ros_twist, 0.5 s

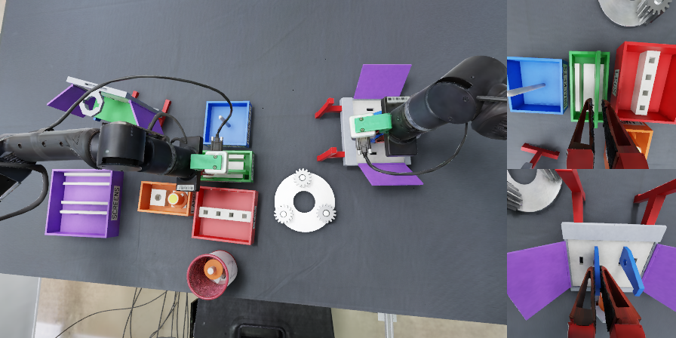R 441 -357 75, -1 23 -97, 100 4 0, 6. L 381 5 82, 0 -27 -96, -100 4 -1, 12. Camera 297 -210 676, 13 19 -97, 1 -98 -19

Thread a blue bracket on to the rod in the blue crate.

right_twist: {linear: {x: 0.000, y: 0.001, z: -0.002}, angular: {x: 0.00, y: 0.00, z: 0.00}}
right_gripper: {position: 0.000}
left_twist: {linear: {x: 0.000, y: 0.000, z: 0.000}, angular: {x: 0.00, y: 0.00, z: 0.00}}
left_gripper: {position: 0.012}
